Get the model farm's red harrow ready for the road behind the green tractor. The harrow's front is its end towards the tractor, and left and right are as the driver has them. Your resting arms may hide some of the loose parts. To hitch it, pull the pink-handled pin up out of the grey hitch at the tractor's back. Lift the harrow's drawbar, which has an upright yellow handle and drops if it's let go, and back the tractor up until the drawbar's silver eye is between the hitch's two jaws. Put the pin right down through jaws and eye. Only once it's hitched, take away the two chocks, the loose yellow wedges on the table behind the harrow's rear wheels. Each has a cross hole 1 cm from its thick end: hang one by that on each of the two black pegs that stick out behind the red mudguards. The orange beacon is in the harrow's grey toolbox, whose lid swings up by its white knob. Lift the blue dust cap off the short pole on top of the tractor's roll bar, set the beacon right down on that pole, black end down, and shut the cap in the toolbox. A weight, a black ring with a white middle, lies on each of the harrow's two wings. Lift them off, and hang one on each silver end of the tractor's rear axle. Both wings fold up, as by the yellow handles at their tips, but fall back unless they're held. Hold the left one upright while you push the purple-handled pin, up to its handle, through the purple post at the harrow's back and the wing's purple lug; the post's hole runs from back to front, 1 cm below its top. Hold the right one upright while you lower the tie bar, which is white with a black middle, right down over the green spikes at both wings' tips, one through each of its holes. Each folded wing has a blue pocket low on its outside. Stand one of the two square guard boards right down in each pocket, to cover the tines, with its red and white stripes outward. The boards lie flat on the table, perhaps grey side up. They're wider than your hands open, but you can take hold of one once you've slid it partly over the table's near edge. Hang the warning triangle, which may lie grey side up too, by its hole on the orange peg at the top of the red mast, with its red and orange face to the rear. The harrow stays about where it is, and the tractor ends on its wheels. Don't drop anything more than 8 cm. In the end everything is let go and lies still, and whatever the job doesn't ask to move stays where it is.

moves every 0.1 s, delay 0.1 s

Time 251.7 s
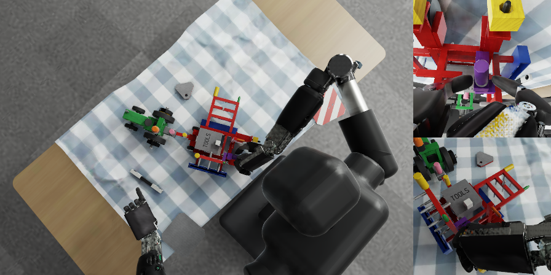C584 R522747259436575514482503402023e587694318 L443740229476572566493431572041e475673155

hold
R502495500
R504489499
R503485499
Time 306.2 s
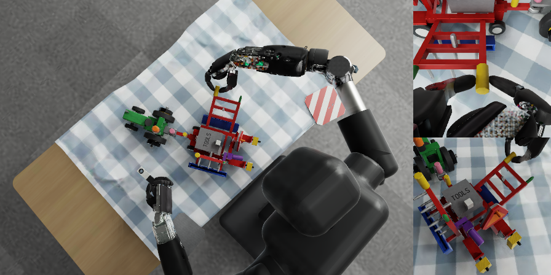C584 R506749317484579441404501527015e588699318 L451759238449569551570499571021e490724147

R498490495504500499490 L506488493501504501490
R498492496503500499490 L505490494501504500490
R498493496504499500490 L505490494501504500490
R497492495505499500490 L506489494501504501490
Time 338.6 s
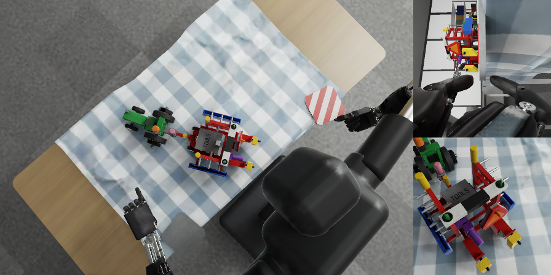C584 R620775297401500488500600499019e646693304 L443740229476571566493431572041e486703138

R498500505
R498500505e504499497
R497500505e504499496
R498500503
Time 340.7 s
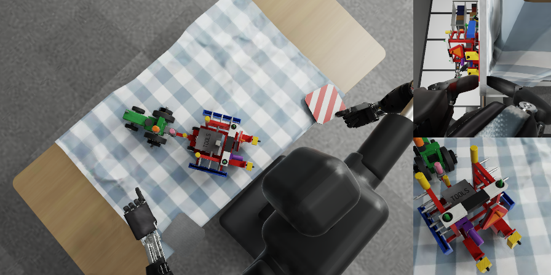C584 R617771300401500488500600500005e646688304 L443740229476571566493431572042e486703138

R496493497
R492492496500501501499
R490491496
R490491496500500501500
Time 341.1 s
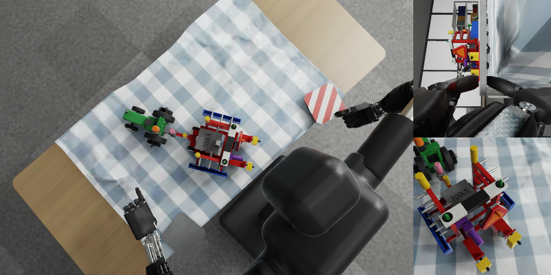C584 R614767299401500489500600501005e645685304 L443740229476571566493431572042e486703138

R489490497
R489490497501500501500
R489490497
R491492497500500502500
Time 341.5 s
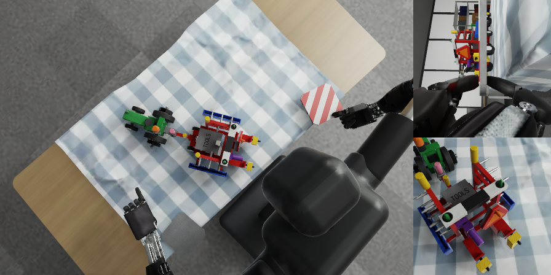C584 R610763298401499489499600502005e643681305 L443740229476571566493431572042e486703138

R491493497501500502500
R489492497
R488491497501501502500
R488491496
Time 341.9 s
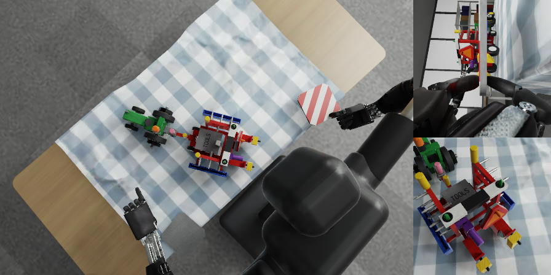C584 R606760297401497489497600503005e642679305 L443740229476571566493431572042e486703138

R488492496
R488492496501500502500
R488491496
R488491496501500502500
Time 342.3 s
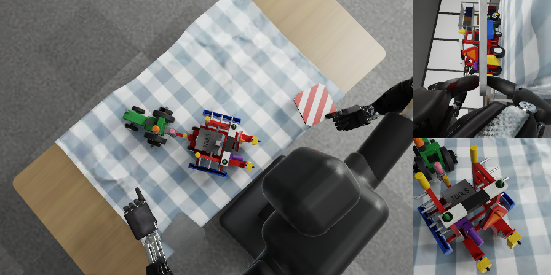C584 R601757295401495490495600504005e641677305 L443740229476571566493431572042e486703138

R493495498
R498498499
hold
hold
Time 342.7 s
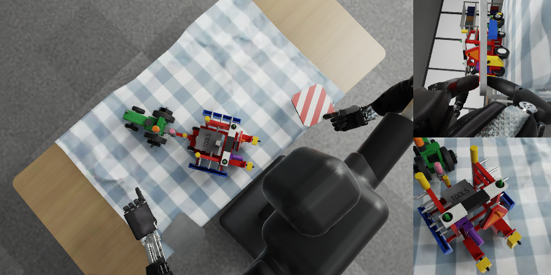C584 R599755295401494489493600505005e641676305 L443740229476571566493431572042e486703138

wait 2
R492501500501500501500e501503500
R472501502506500506500e505512500
R447498505511500512500e509524501
R428489507513501517500e508534503
R419477508515502520500e504540504
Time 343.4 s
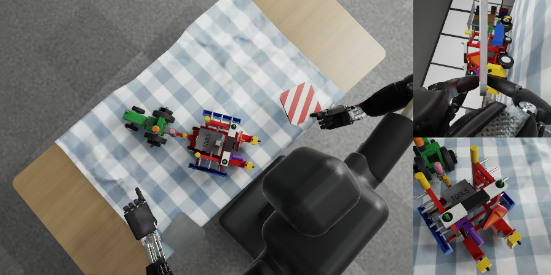C584 R584755296402485489483597517005e642682305 L443740229476571566493431572042e486703138

R419466507514504521500e499542505
R429459505511506520500e494539506
R446460503508505516500e492530505
R468473501504503510500e494518503
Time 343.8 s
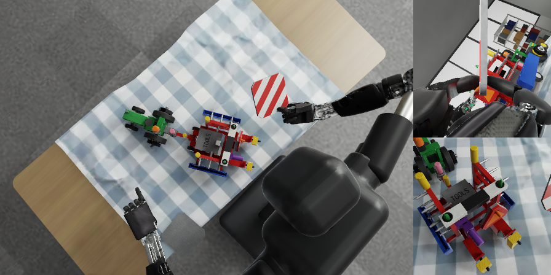C584 R553741299408461491461584536005e642697307 L443740229476571566493431572042e486703138

R488488500501501504500e497508501
R498498500
hold
hold
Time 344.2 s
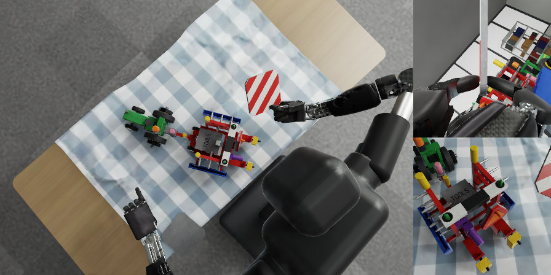C584 R548736300411456491456581539005e641701308 L443740229476571566493431572042e486703139

hold
L504497505498500494500
L507494511497500488500
L510489516496501485500
L511489516496501483500
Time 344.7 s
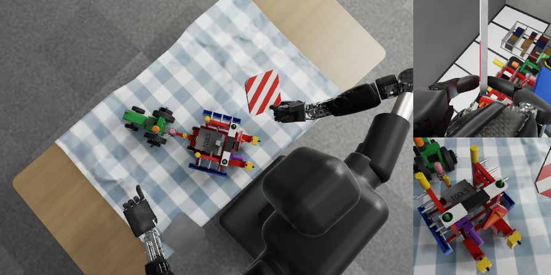C584 R548736300411456491456581539005e641701308 L445739231485576563484435574042e484702140

L512488517496501483500
L512488517496501483500
L512487518496500483500
L512489517496500482500
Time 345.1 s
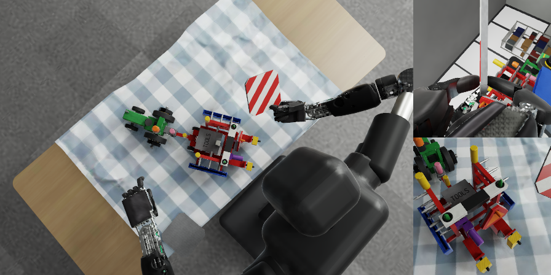C584 R548736300411456491456581539005e641701308 L451735238509582557466449579042e480703145

L512488517496501482500
L512488517496500483500
L513488517496500483500
L514489516496500482500
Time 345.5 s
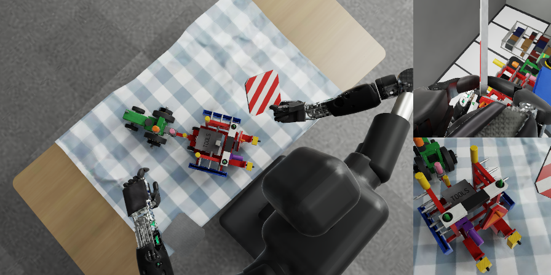C584 R548736300411456491456581539005e641701308 L455731244528581551456464582042e477705151

L513488516496500482500
L514488517496500482500
L514488516495500483500
L515488516495500483500e491493518
